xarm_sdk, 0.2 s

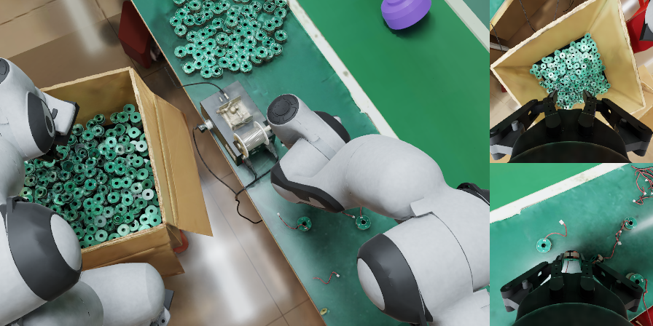R 461 -54 43, 8 -36 -93, -96 -27 2, 33. L 318 555 155, 0 0 -100, -100 -4 0, 55. Camera 31 42 1192, 31 8 -95, 24 -97 0
right.set_servo_cartesian([461.2, -53.8, 42.6, 178.7, -21.7, -73.8])
right.set_gripper_position(328)
left.set_servo_cartesian([318.0, 554.9, 155.2, 180.0, -0.2, -87.6])
left.set_gripper_position(547)

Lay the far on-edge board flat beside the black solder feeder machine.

right.set_servo_cartesian([450.9, -51.8, 67.4, 178.2, -9.3, -72.5])
right.set_gripper_position(1)
left.set_servo_cartesian([318.0, 555.0, 155.2, 180.0, -0.2, -87.6])
left.set_gripper_position(552)
